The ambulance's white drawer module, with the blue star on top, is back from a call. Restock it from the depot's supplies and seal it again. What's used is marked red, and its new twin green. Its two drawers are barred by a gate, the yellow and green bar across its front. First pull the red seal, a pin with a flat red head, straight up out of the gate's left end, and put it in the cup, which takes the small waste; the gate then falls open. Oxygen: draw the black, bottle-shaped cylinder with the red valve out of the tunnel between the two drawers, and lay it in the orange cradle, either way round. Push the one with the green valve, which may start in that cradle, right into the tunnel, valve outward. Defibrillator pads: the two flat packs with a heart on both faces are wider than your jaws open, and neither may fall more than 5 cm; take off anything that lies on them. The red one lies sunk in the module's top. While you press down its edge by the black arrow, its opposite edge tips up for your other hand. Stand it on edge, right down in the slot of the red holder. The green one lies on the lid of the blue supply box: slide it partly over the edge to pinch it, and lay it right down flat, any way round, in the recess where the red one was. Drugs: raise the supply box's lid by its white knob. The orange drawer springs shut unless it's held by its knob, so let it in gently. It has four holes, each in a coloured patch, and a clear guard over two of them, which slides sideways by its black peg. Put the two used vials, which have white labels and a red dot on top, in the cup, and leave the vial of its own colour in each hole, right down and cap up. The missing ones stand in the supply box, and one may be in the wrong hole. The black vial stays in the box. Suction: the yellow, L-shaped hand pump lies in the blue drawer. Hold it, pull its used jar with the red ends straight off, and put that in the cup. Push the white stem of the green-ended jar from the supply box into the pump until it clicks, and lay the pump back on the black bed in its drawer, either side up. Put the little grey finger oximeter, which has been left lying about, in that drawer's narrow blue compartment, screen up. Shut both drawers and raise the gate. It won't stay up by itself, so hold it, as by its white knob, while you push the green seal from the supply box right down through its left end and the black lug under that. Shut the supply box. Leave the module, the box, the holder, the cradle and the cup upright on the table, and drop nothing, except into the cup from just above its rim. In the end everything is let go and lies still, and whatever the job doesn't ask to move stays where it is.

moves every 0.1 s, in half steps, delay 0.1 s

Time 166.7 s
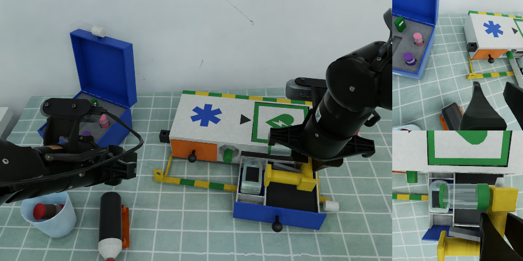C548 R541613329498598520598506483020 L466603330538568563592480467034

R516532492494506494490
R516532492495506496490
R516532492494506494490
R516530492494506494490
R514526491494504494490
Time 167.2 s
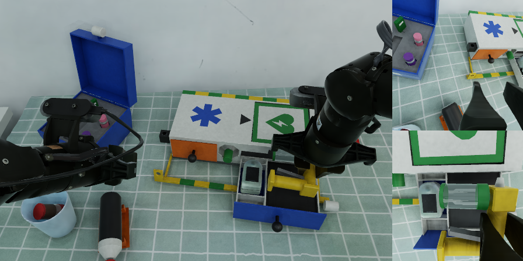C548 R543616329499598519598505480020 L466603330538568563592480467034

R511520491497502495490
R509516492
R509514492
R507514493
R506514491
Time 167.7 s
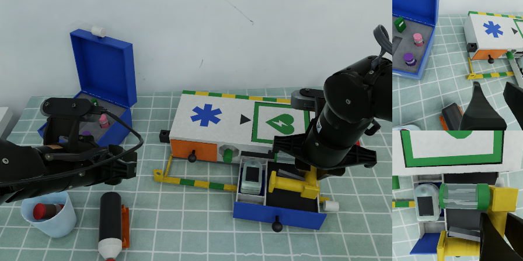C548 R543618329501598519598504478020 L466603330538568563592480467034

R506512494
R504508495
R501504497
hold
hold
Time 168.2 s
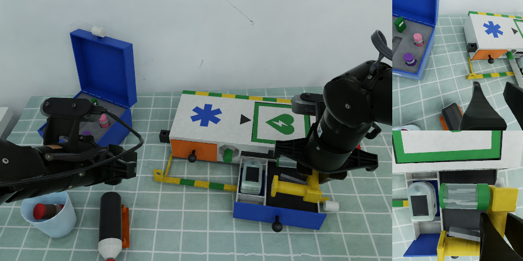C548 R544619328502598518598502478020 L466603330538568563592480467034

hold
R498514501
R497526502
R497528502500498500490
R497526502
R498522504
R499520503
